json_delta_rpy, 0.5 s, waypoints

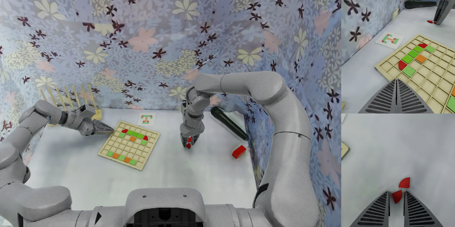R 528 -114 20, 6 2 -100, 31 -95 0, 32. L 601 259 24, 25 -67 -70, -94 -35 0, 0. Camera -136 0 998, 66 -2 -75, -2 -100 2

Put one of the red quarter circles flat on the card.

{"right": {"position": {"x": 0.1, "y": 0.5, "z": -5.0}, "rotation": {"roll": 0.0, "pitch": -0.5, "yaw": 0.1}, "grip": 0.12}, "left": {"position": {"x": -0.1, "y": 0.0, "z": 0.0}}}
